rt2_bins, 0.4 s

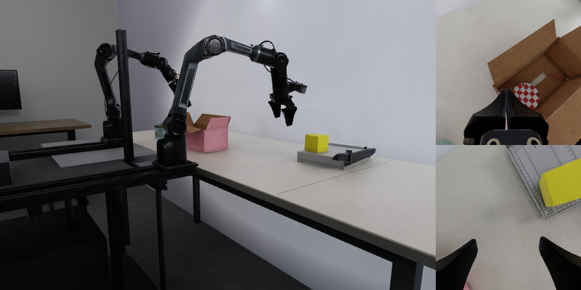R 422 -392 160, 30 12 -95, -34 -92 -22, 90. L 307 120 203, 46 -29 -84, -53 -85 0, 0. Camera -471 -1174 271, 58 79 -18, 80 -60 -1

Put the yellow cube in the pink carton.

0 140 94 122 112 125 151 22 128 128 128 128 128 128 255
